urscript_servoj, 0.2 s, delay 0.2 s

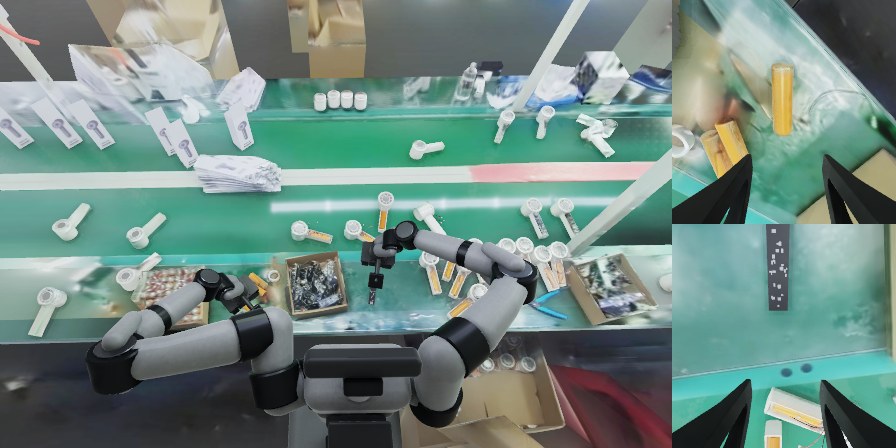R joints -71 44 -84 -101 -34 -24 -59, 389 -90 107, 7 1 -100, 15 99 2, 45. L joints -26 110 -48 -138 -30 -17 -49, 261 316 106, -1 0 -100, -69 73 1, 46. Camera -100 47 1196, 51 -1 -86, -1 -100 1
servoj([-1.2401, 0.7758, -1.4647, -1.7700, -0.6009, -0.4239, -1.0292]) # right
rq_move(128) # right
servoj([-0.4487, 1.9252, -0.8298, -2.4109, -0.5261, -0.2999, -0.8600]) # left
rq_move(123) # left

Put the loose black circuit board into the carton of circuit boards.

servoj([-1.2532, 0.8125, -1.5106, -1.8513, -0.5699, -0.3791, -1.0576]) # right
rq_move(125) # right
rq_move(122) # left
